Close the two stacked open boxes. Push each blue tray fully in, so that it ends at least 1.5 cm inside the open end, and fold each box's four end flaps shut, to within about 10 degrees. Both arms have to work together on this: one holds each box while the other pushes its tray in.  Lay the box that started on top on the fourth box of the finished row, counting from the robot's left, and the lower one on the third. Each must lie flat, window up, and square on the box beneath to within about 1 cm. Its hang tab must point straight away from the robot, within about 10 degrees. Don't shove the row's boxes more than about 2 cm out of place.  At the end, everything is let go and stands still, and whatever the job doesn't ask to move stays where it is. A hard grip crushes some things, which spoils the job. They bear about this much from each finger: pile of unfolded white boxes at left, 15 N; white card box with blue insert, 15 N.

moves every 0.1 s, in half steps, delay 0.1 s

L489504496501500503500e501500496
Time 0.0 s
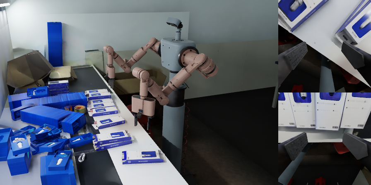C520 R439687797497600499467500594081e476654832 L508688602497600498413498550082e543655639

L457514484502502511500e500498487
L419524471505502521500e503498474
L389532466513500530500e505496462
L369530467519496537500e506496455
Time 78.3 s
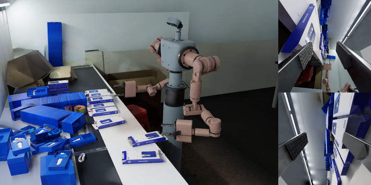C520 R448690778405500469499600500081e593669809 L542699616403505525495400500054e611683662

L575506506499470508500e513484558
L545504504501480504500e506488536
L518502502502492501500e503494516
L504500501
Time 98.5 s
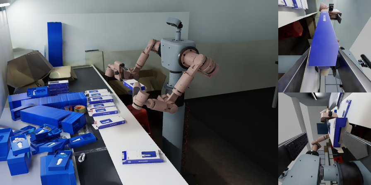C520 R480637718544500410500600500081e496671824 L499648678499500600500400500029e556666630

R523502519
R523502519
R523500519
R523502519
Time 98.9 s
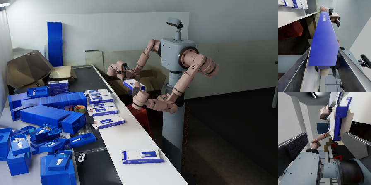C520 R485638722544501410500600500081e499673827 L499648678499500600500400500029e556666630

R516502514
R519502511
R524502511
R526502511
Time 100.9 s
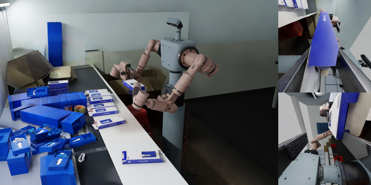C520 R492638717544501410500600501081e503676825 L499648677499500600500400500029e556666630

R488500504
R478500509
R472498511
R472498511
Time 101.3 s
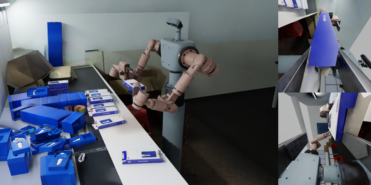C520 R489638717544500410500600500081e501675825 L499648678499500600500400500029e556666630

R472500511
R472500511
R472500511e479488511
R472498511e479486511
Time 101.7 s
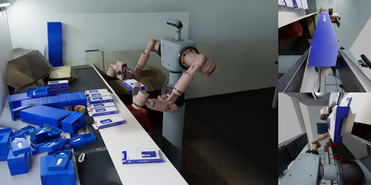C520 R484638719544500410500600500081e498673825 L499648678499500600500400500029e556666630

R478510507
R487522500
R492528497
R492528497
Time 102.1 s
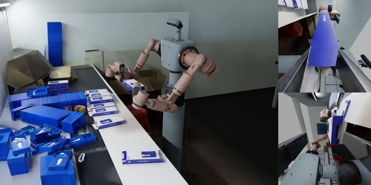C520 R479640720544500410499600500081e496672827 L499648678499500600500400500029e556666630

R494520498
R502506488
R510498478
R509496482
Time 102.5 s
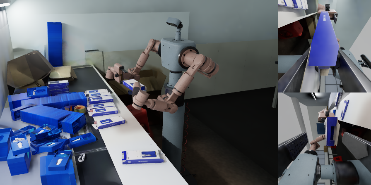C520 R479643719544500410500600500081e497672826 L499648678499500600500400500029e556666630

R506480489
R505466493
R507472486
R511486476
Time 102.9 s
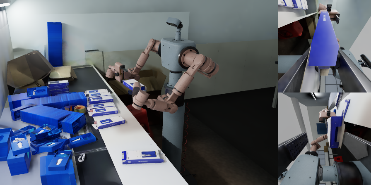C520 R481640716544500410500600501081e496672824 L499648678499500600500400500029e556666630

R514492473
R513492475
R502498494
R493506512
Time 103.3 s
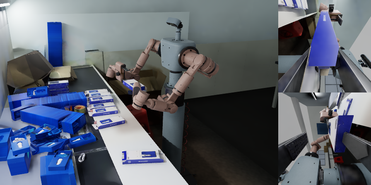C520 R483638712544501410500600501081e496672821 L499648677499500600500400500029e557666630

R491508518
R493506512
R495512507500496500465
R499516504500494500465
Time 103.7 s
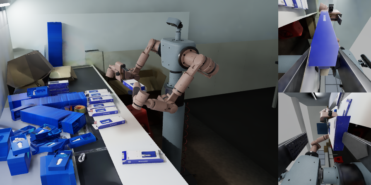C520 R482639714544500410500600500071e496671822 L499648678499500600500400500029e556666630

R499516502500494500484
R499514502500494500495
R499512502500494500500
R500510500
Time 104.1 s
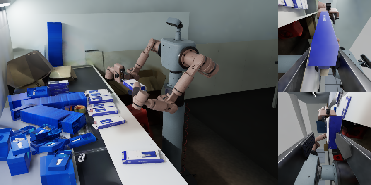C520 R481642715548500412500600500047e495671822 L499648678499500600500400500029e556666630

R500510500500496500500
R500510500
R500508500500496500500
R499506502
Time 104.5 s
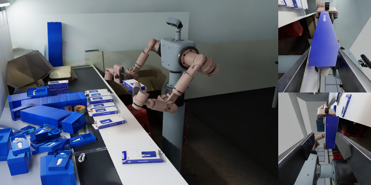C520 R481644715550500414500600500047e494670821 L499648678499500600500400500029e556666630

R500506500500496500500
R500506500
R500506500
R502506501500498500500
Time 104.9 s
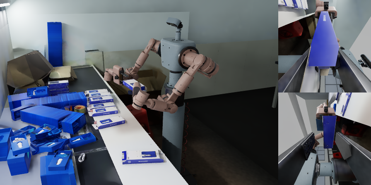C520 R481645715552501415500600500047e493669820 L499648678499500600500400500029e556666630

R500504500
R500504500500496500500
R499504502
R499504502
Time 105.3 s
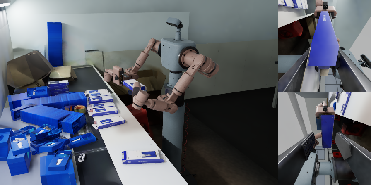C520 R481647715554501416500600501047e493669820 L499648678499500600500400500029e556666630

R500504500
R500506500500498500500
R500506500
R500504500500496500500
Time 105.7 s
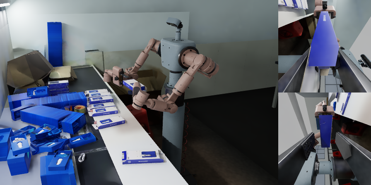C520 R481648715554501416500600501047e492669819 L499648678499500600500400500029e556666630

R500504500
hold
hold
hold
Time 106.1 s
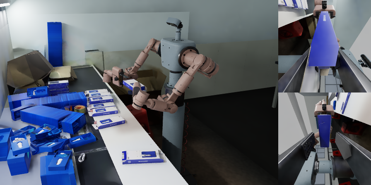C520 R481648715556501417500600501047e492668819 L499648678499500600500400500029e556666630

hold
R505500493
R507500488
R509498486
R509500486
R507500486
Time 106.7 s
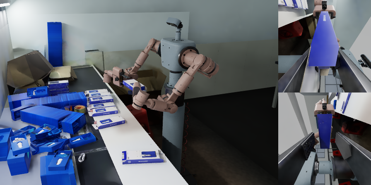C520 R483648714556500417500600500047e492668817 L499648678499500600500400500029e556666630

R506500489
R505500491
R505498491
R505498491
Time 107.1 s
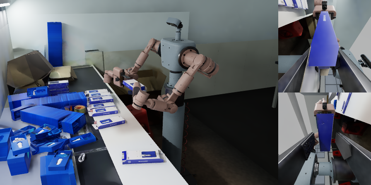C520 R484648711556500417500600500047e493668816 L499648678499500600500400500029e556666630

R503500491
R503500492
R502500494
R504500495
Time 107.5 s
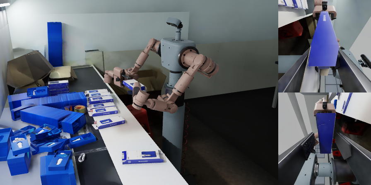C520 R485648710556500417500600500047e493668815 L499648678499500600500400500029e556666630

R504500495
R502500494
R502500494
R501500496
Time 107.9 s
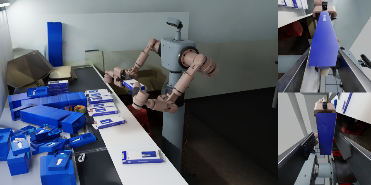C520 R485648709556500417500600500047e493668814 L499648678499500600500400500029e556666630

R501500496
R503500497
R504500495
R502500494
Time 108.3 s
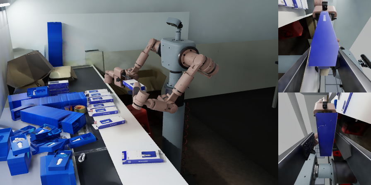C520 R486648708556500417499600500047e493668814 L499648678499500600500400500029e556666630

R502500494
R501500496
hold
R501500498500500500495
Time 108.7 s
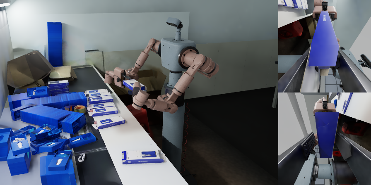C520 R486648707556500417499600500047e494669813 L499648678499500600500400500029e556666630

R501500498500500500495
R500500500500500500495
R500500500500500500495
R500500500500500500495
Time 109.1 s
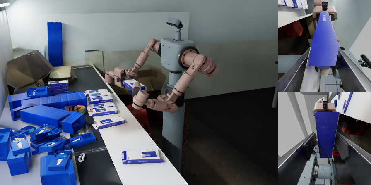C520 R486648707556500417499600500041e494669813 L499648678499500600500400500029e556666630

R500500500500500500495
R500500500500500500495
R500500500500500500495
R500500500500500500495
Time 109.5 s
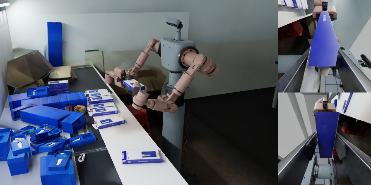C520 R486648707556500417499600500035e494669813 L499648678499500600500400500029e556666630

R500500500500500500495
R500500500500500500495
R500500500500500500495
R500500500500500500495
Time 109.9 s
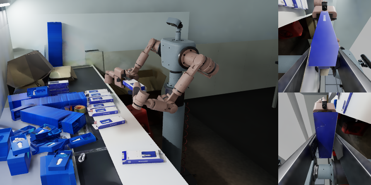C520 R486648707556501417499600500029e494669813 L499648678499500600500400500029e556666630

hold
hold
hold
R500500500500500500507
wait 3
L500500500500500500540
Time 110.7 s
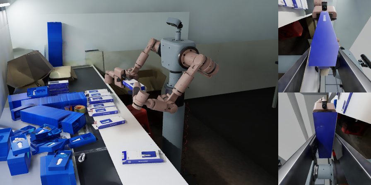C520 R486648707556501417499600500028e494669813 L499648678499500600500400500029e556666630

L500500500500500500540
L500500500499500502532
L500500500500500500514
L500500500500500500505
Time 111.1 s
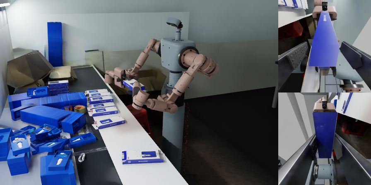C520 R486648707556501417499600500029e494669813 L499648678499500600500400500080e557666630

hold
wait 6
L498502482500498500500e507500481
L497506439500490500500e526504439
L498506395500482500500e552502398
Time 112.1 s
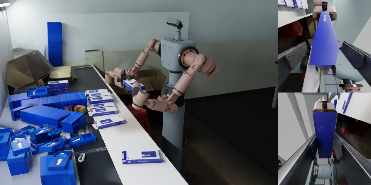C520 R486648707556501417499600500029e494669813 L499648675498500600500400500082e558666626

L501504368498478499500e567496375
L503500374499478497500e568486382
L502498411499484497500e550486420
L504502461498492499500e523494466
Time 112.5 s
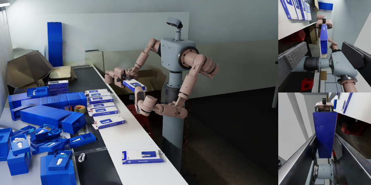C520 R486648707556501417499600500029e494669813 L499648652484500599500400500082e568665606

L501502492
hold
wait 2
R501498498498502499500e504504499
R503494492492504499500e515510499
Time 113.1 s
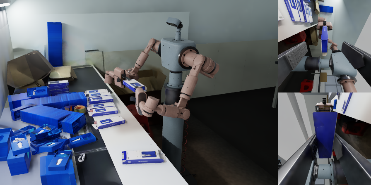C520 R486648707556501417499600500029e494669813 L499648649482501598499400501082e571664603

R505488487484508498500e530520498
R507480481475514497500e546528496
R506476479469520497500e563536495
R499472480465526496500e577538494
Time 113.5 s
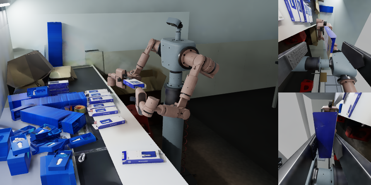C520 R487645704550489414499599487029e501673813 L499648649482501598499400501082e571664603

R488472485462532493500e590540492
R475474493463540491500e603538493
R463480503465546490500e613534494
R450492516469554487500e621528495
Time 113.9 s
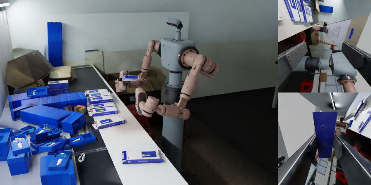C520 R483639701527464411494592461029e520680812 L499648649482501598499400501082e571664603

R438508531476560483500e629520496
R430528545483564481500e634510495
R425550560492566480500e634500495
R427572573501566475500e632490495
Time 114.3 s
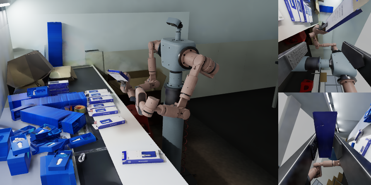C520 R470641708483449415482586452029e545684811 L499648649482501598499400501082e571664603

R435592585508564473500e627480495
R448610592515560471500e621472495
R463620597520554469500e611466493
R480624597522548470500e601460492
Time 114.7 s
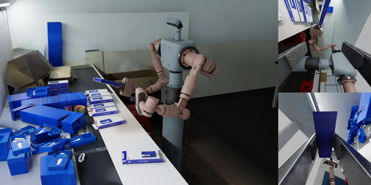C520 R456660725439462430478592469029e570680810 L499648649482501598499400501082e571664603

R494622593525542471500e588458492
R506614589525534471500e577460494
R514600579522528474500e564462493
R519582564518522479500e549468494
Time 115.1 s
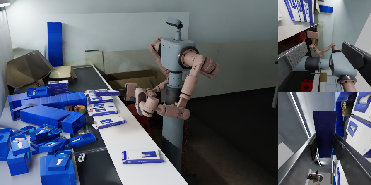C520 R455684744417488446491599491029e587672809 L499648649482501598499400501082e571664603

R517560547514516486500e536476496
R511536528508508490500e520486497
R504514512e509494499
R502502505
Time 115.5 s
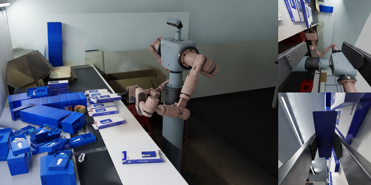C520 R457695752411500454500600500029e593668808 L499648649482501598499400501082e571664603

hold
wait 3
R499512502499502502500
R499524504499504502500
R499530504
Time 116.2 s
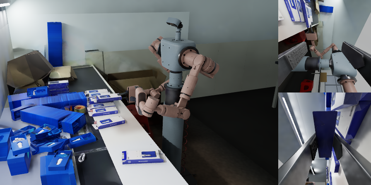C520 R458696753411500455500600500029e593668807 L499648649482501598499400501082e571664603

R497516501
R497518503
R499524504
R499526502
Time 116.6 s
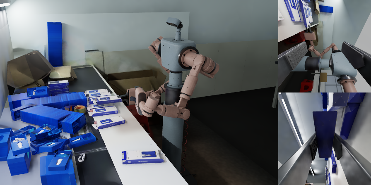C520 R458701753410500456500600500029e592668805 L499648649482501598499400501082e571664603

R497514508
R495506513
R495504515
R495504515
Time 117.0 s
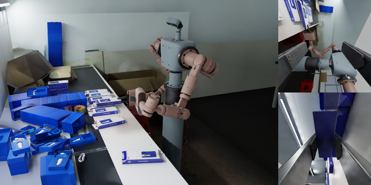C520 R457704755410500456500600500029e591669806 L499648649482501598499400501082e571664603

R497510509
R499516504
R498514499
R500512500
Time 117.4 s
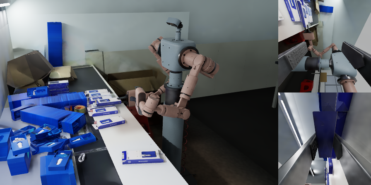C520 R457706756410500456500600500029e590670807 L499648649482501598499400501082e571664603

R500506500502502501519
R500504500502502501519
R500500500500500500507
hold
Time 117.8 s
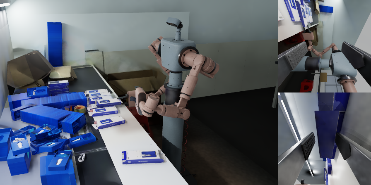C520 R457707756410500456499600500047e589670806 L499648649482501598499400501082e571664603

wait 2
R511500504
R523500508
R529502508
R529502508
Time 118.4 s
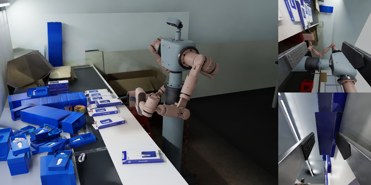C520 R459708757410500456500600501047e591670807 L499648649482501598499400501082e571664603

R528502510
R528502510
R517500506
R513480505500508500535
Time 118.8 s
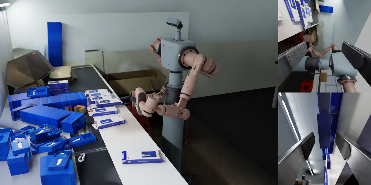C520 R464708759410500456500600501047e595667807 L499648649482501598499400501082e571664603

R515460505500516500535
R502450505498520499513
R487446502498520499500
R478468496498512499500
